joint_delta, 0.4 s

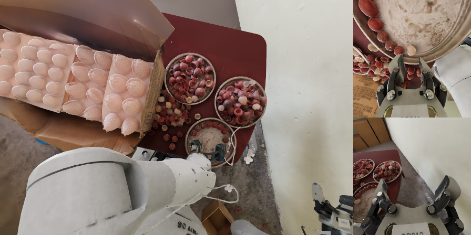R joints -80 -58 121 -130 -35 -8 79, 456 -350 297, 92 25 -29, 25 -97 -2, 126. L joints 143 87 -135 -119 -43 22 -30, 301 35 64, 17 -3 -98, -85 -51 -13, 36. Camera 389 200 704, -3 -2 -100, 53 -85 0

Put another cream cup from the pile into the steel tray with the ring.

L486351639605563379361499
